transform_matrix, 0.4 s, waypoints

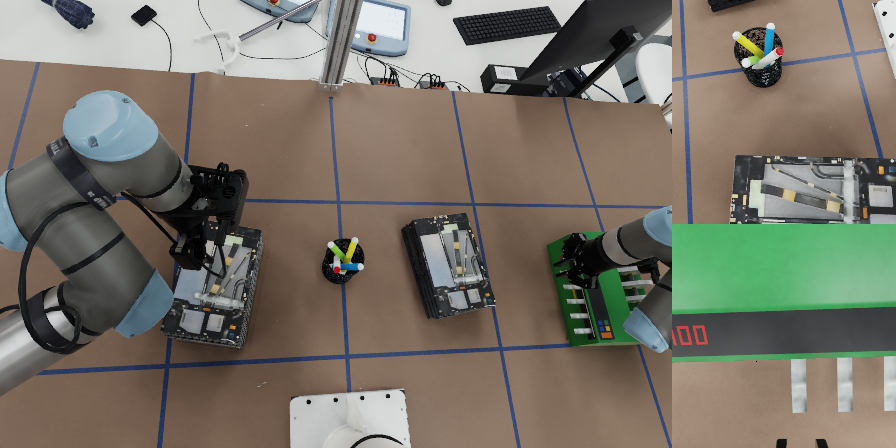R 368 -530 116, 1 0 -100, -100 4 -1, 24. L 393 273 299, -6 -25 -97, -98 19 1, 88. Camera 149 195 980, 36 -18 -92, -7 -98 17
right matrix: -0.044 -0.999 0.008 0.368 -0.999 0.044 -0.002 -0.530 0.002 -0.008 -1.000 0.116; gripper: 0.024
left matrix: -0.186 -0.981 -0.060 0.393 -0.948 0.195 -0.253 0.273 0.259 0.010 -0.966 0.299; gripper: 0.088

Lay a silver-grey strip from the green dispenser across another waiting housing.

right matrix: -0.042 -0.999 0.006 0.366 -0.999 0.042 -0.003 -0.567 0.003 -0.006 -1.000 0.096
left matrix: -0.186 -0.981 -0.060 0.393 -0.948 0.195 -0.253 0.273 0.259 0.009 -0.966 0.299
